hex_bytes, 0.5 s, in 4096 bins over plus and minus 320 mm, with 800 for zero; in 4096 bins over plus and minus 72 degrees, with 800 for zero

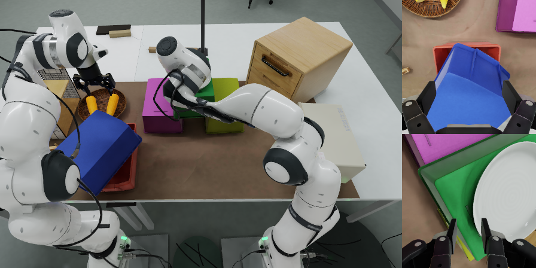R -61 746 756, 12 91 39, 28 -41 87, 33. L -421 725 692, 0 100 -2, 100 1 5, 87. Camera 1078, 0 83 56, 100 0 0

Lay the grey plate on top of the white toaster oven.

7F88017FC7FE7FD7FFA02800800800800800800003
